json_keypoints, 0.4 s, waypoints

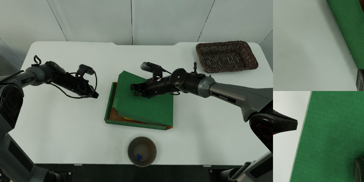R 323 7 152, 23 62 -75, 18 -79 -59, 0. L 347 196 91, 4 -51 -86, -54 -73 41, 0. Camera -1 17 750, 49 -1 -87, -2 -100 0
{"right": {"points": [295.5, -66.6, 242.4, 321.1, 15.2, 157.8, 324.6, -0.6, 146.0]}, "left": {"points": [342.3, 257.2, 194.1, 341.2, 188.7, 95.1, 352.0, 203.3, 86.8]}}

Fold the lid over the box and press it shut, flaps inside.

{"right": {"points": [299.6, -30.6, 191.7, 323.0, 46.9, 102.6, 327.0, 30.6, 91.7]}, "left": {"points": [342.8, 256.6, 193.8, 341.3, 188.1, 94.8, 352.0, 202.7, 86.5]}}
